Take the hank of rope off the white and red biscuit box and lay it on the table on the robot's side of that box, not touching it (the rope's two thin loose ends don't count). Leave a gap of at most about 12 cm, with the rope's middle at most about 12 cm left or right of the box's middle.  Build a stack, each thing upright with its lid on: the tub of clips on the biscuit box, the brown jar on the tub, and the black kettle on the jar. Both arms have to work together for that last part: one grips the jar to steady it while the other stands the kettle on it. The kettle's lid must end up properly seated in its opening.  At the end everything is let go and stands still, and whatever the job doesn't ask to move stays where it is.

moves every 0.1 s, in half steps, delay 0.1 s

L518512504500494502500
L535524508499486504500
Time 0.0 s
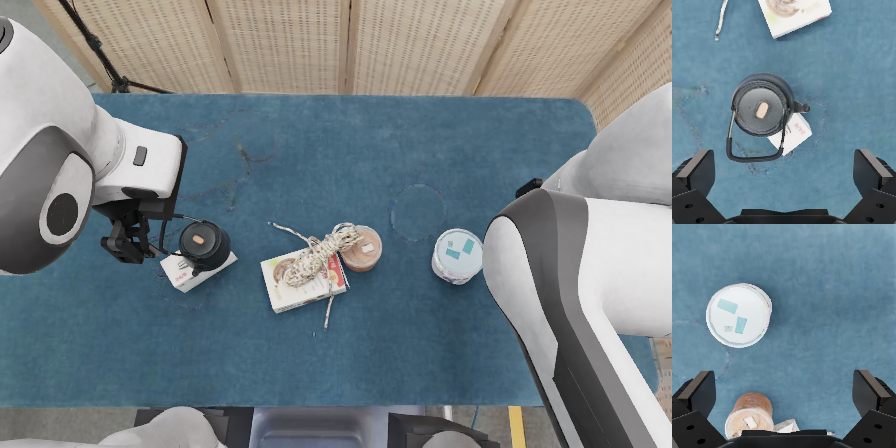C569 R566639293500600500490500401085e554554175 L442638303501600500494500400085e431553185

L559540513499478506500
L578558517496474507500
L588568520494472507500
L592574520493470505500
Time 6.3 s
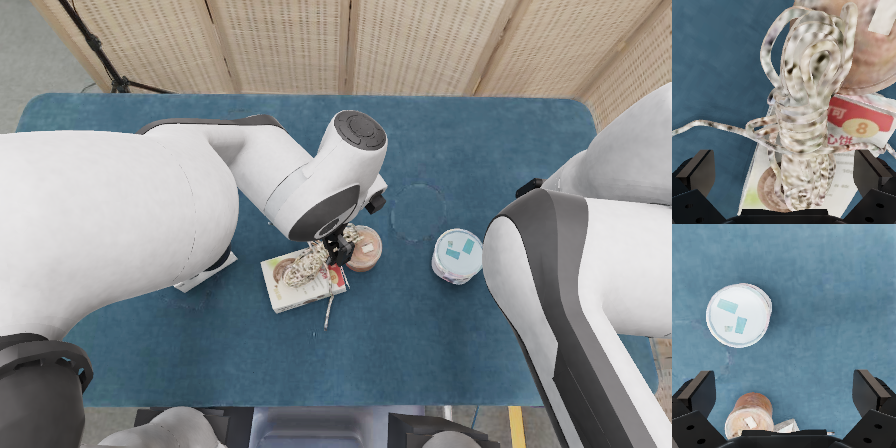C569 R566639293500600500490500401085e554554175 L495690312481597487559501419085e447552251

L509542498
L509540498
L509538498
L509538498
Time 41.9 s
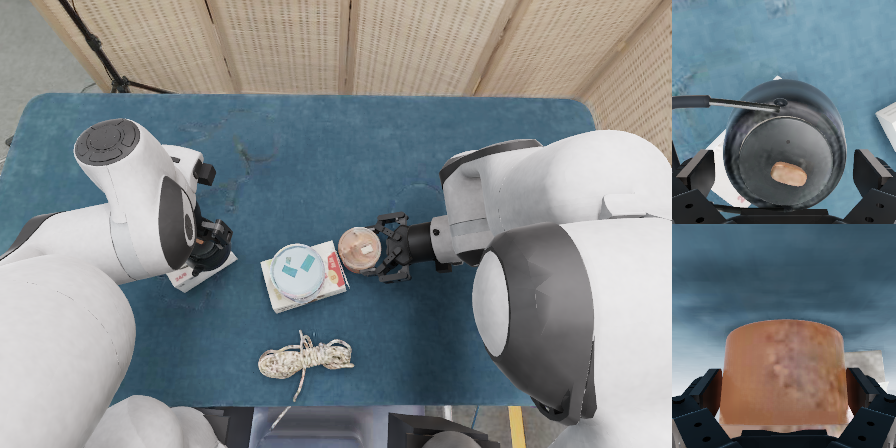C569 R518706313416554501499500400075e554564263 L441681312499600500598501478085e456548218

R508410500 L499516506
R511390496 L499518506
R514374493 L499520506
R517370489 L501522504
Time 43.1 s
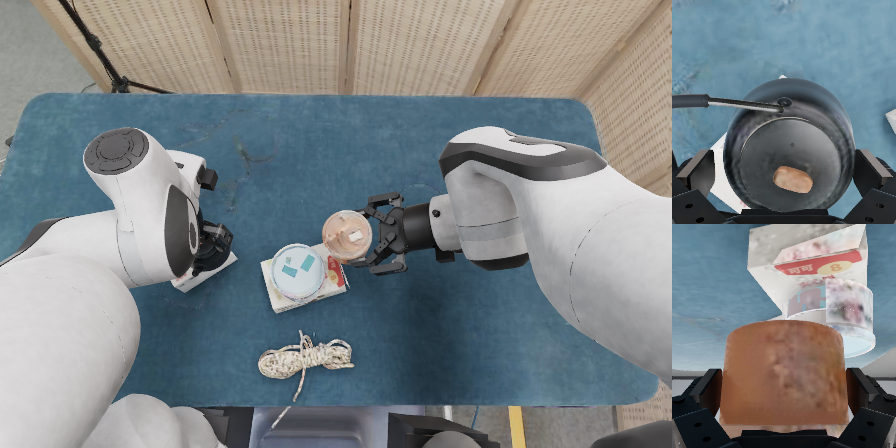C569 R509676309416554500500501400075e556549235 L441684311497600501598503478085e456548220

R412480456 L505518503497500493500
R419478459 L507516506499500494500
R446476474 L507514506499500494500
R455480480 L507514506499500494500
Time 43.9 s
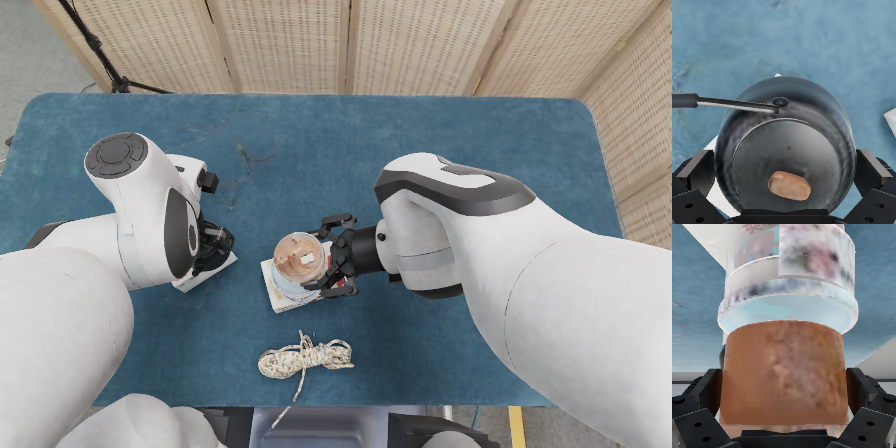C569 R489677300416555499501499400075e552548230 L441687311499600500598501479085e453548223

R488506497 L501494506
R493504503 L501492506
R495508505 L500494502
R494512507 L498496500
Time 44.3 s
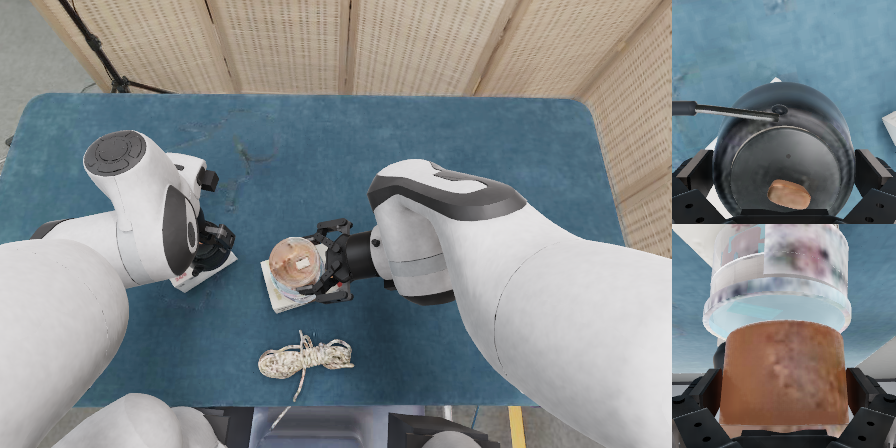C569 R488678298416555499500499400075e552548230 L442687312500600500598500479085e452547225

R494516507 L499498496e516504493
R494518507 L499498496e516504493
R494516509 L499498496
R493510511 L499496496
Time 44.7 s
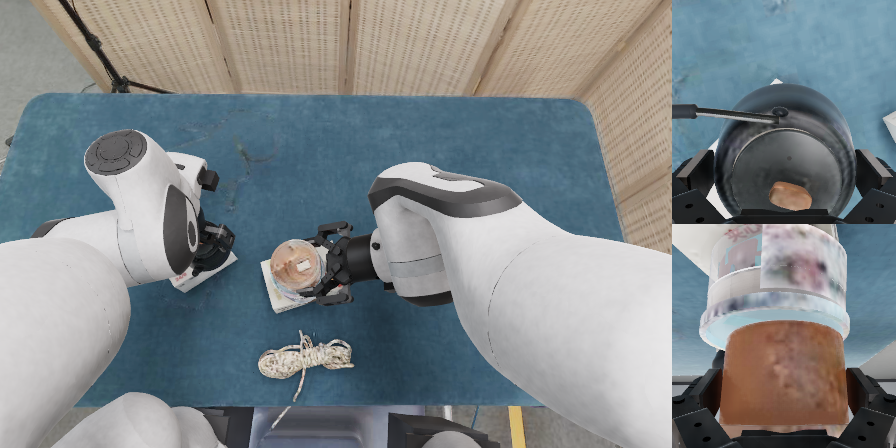C569 R488680298416555500500499400075e551548232 L441687312500600500598500478085e453548225

R493504513 L499494496
R493504511 L500494498
R493504511 L500494498
R493504511 L500496498
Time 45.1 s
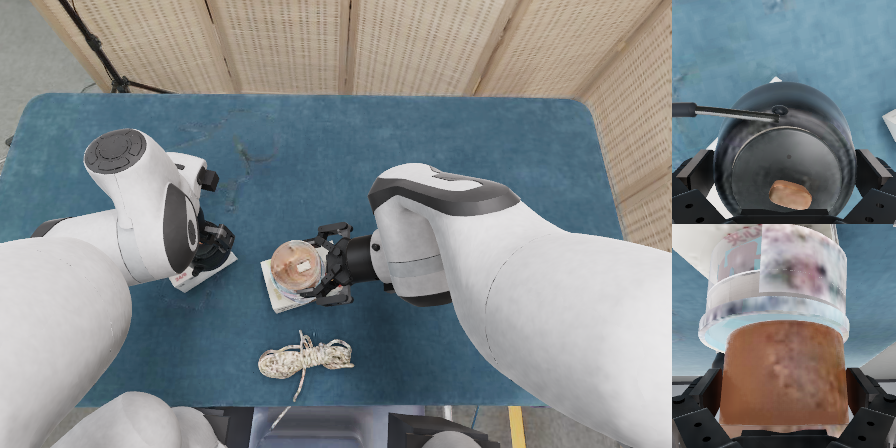C569 R488681298416555500500499400075e551548233 L441687312500600499598499478085e453548225

R493502511
R496502507
R497502503
hold
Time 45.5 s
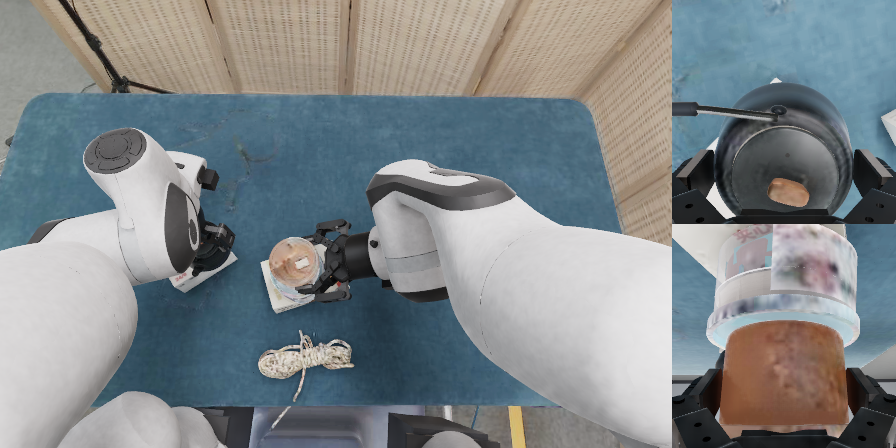C569 R487681299416555500500500400075e550549234 L442686312500600500598500478085e454548224

L498504498
L498504498
L498504498
hold
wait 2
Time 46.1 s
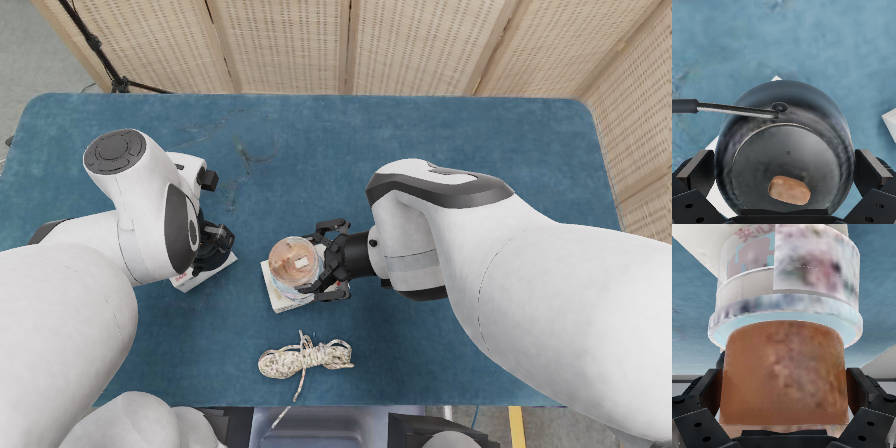C569 R487681299416554500500500400075e550549234 L441686311500600499598500478085e455548224

hold
hold
L500500502502500500460
L500500502502500500460
L500500502502500500460
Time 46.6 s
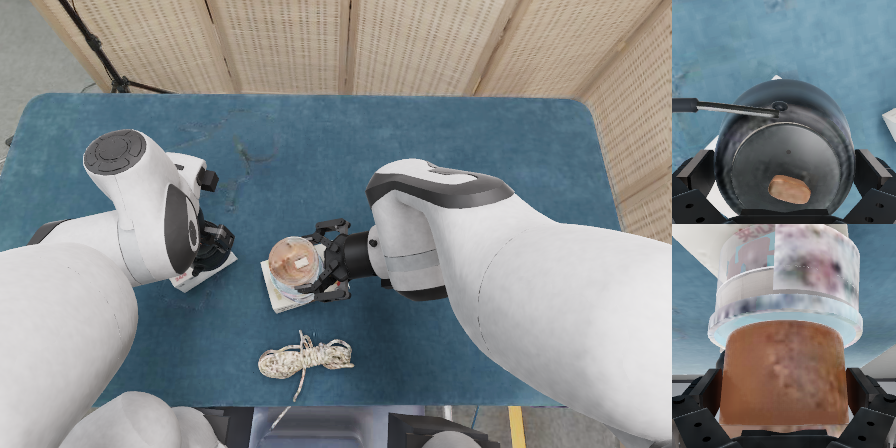C569 R487681299416554500500500400075e550549234 L441686311500600499598500478083e455548224

L500502502500500500460
L500502502500500500460
L500502502500500500460
L500502502
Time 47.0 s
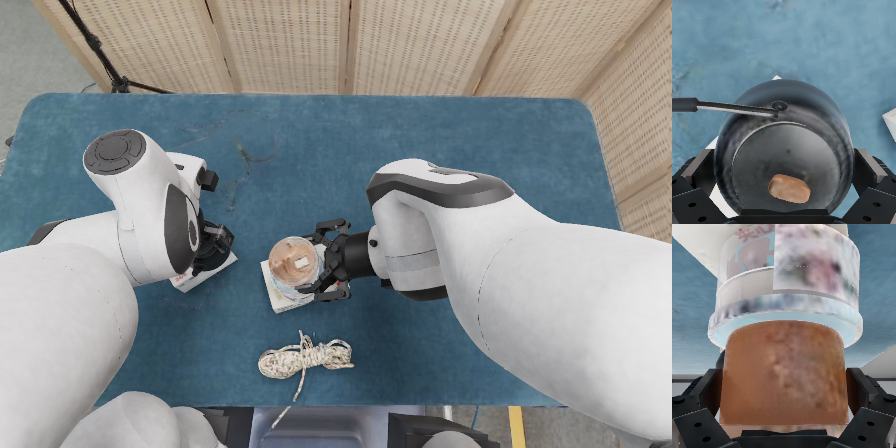C569 R487681299416554500500500400075e550549234 L441686311500600499598500478081e455548223

L502502502
L502502502
L500502502
L502476502
L502450502
L508412500500504500490
L516376500502508500490
L531364501506524501490
L541366499507536504490
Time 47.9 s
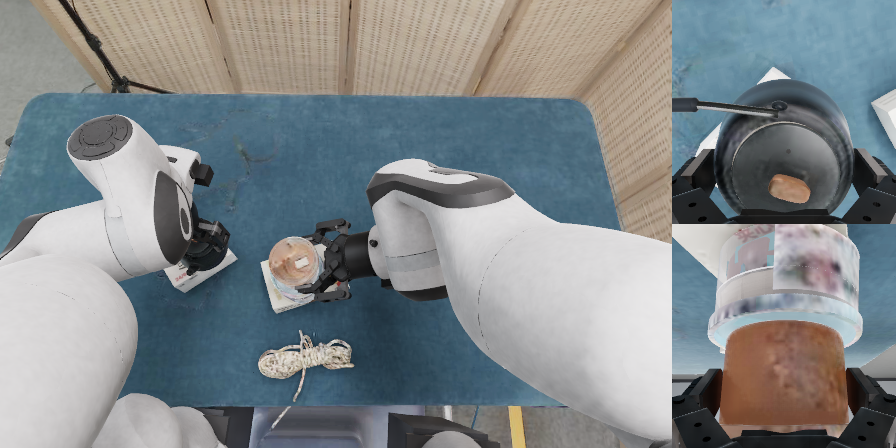C569 R487681299416554500500500400075e550549234 L442678310501600497597498476081e458549216

L553378493507546504490
L558392488506550501490
L561404485504552501490
L561412483502552498490
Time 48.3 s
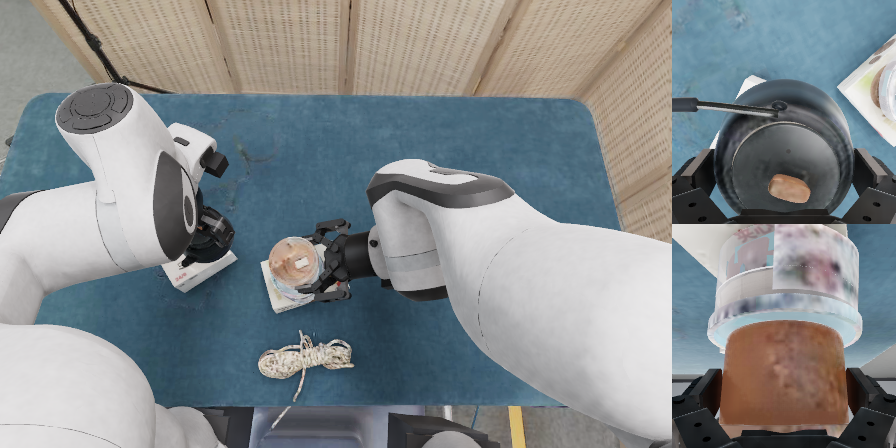C569 R487681299416554500500500400075e550549234 L449663309500600499589500454081e464554200

L568422480502544500490
L574430480502536500490
L557446484502522502490
L564458481502512502490
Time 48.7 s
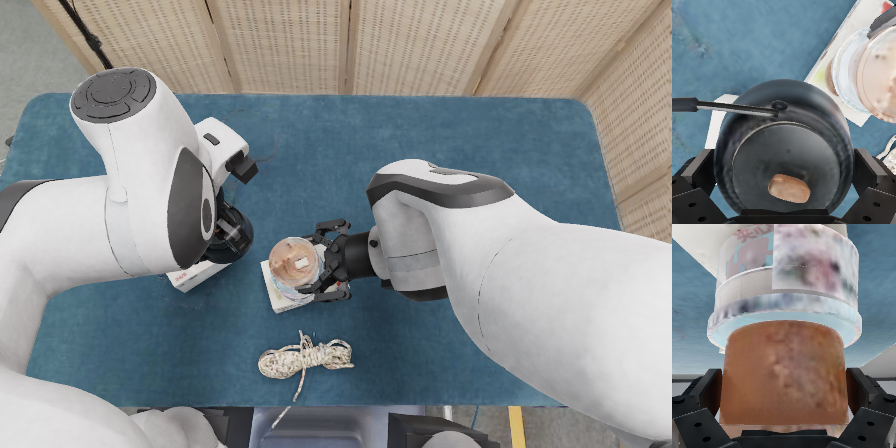C569 R487681299416554500500500400075e550549234 L459654306501600500576499436081e463556192

L570468481
L570474481
L585478478
L592480475
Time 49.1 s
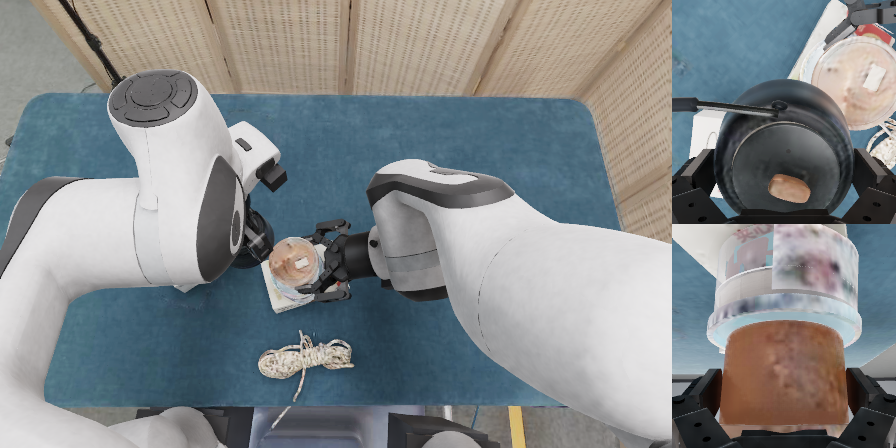C569 R487681299416554500500500400075e550549234 L469652304500600500572500431081e462558188

L585480478
L579486479
L567492482
L548490488
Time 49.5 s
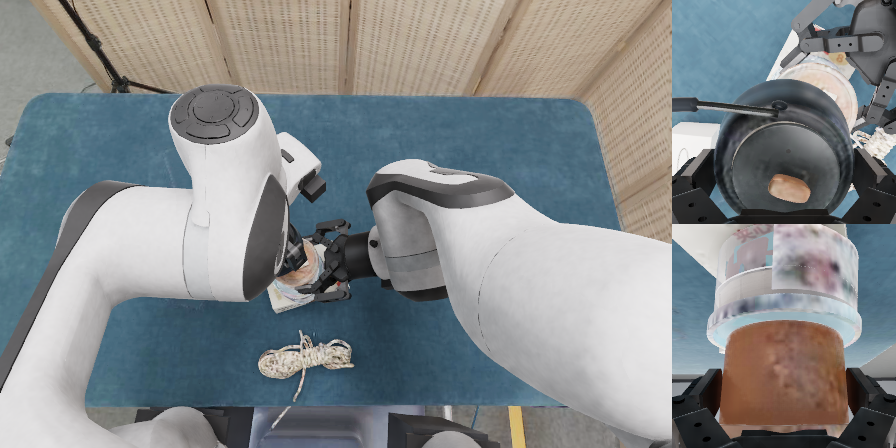C569 R487681299416554500500500400075e550549234 L480653300500600499572500431081e462559186

L532498493
L523504499502494498490
L518510502502494498490
L513516505502494498490
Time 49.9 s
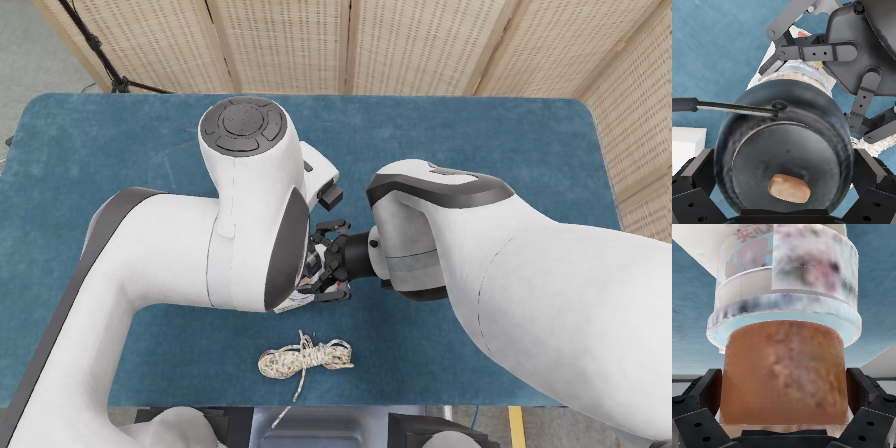C569 R487681299416554500500500400075e550549234 L485655299499600499572500431081e462559186

L509518506502494498490
L507512508502494498490
L508512508500494498490
L508512510500494498490
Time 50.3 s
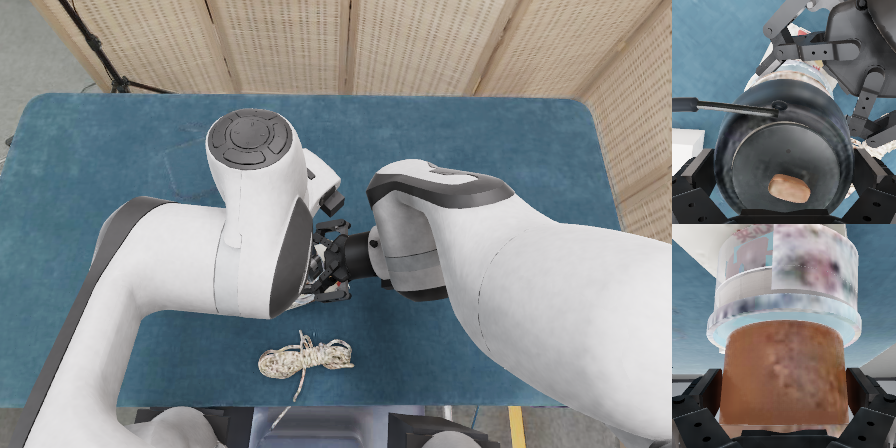C569 R487681299416554500500500400075e550549234 L484657298498600500572501430081e463559186

L510514510501494496490
L510516510501492496490
L510510510501492496490
L510504510500494498490
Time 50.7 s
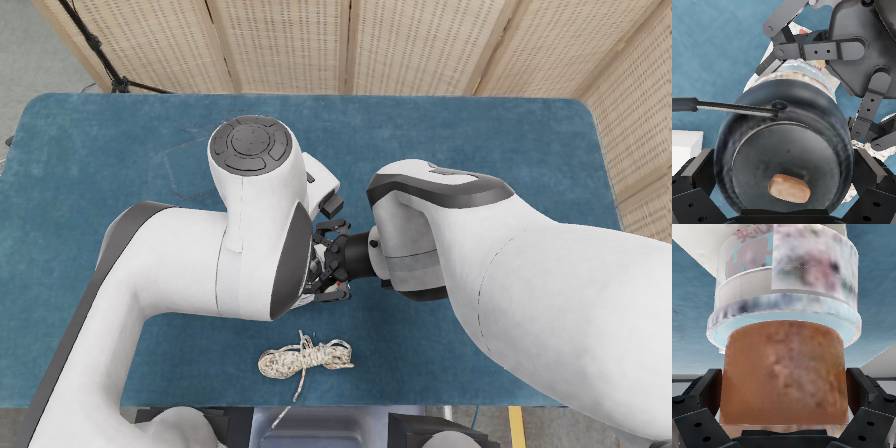C569 R487681299416554500500500400075e550549234 L484660298499600500572501431081e463559186

L510502510500494498490
L510502510500494498490
L510502510500494498490
L510502510500494498490
L510502508
